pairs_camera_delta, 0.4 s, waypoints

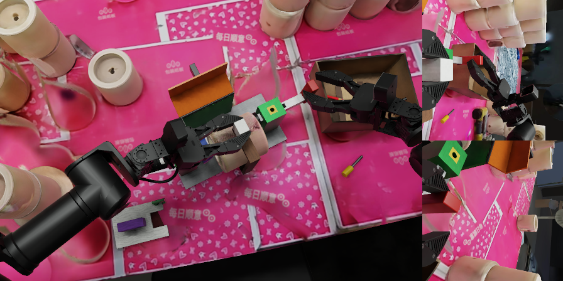R 268 -146 917, -73 -39 57, 59 -78 22, 59. L 70 -28 810, 85 -32 41, 44 87 -23, 32. Camera 1021, 0 -25 -97

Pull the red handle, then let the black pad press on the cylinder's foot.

R: position x=+16 y=-12 z=+2 rotation rx=+0.5 ry=+1.8 rz=+1.8 grip=-4 | L: position x=-10 y=-17 z=+5 rotation rx=+0.0 ry=-0.2 rz=-0.3 grip=-32
